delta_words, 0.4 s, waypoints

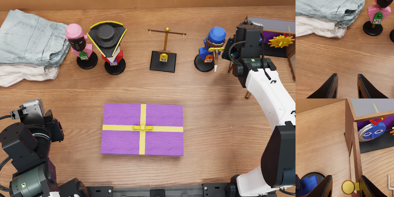R 308 733 441, 26 68 69, 94 0 -35, 29. L -293 694 193, -17 57 80, 98 -1 21, 22. Camera 899, 0 94 33, 100 0 0

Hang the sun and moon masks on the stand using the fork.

R left 2 up 21 near 9 tipaway 1 open 1 L right 0
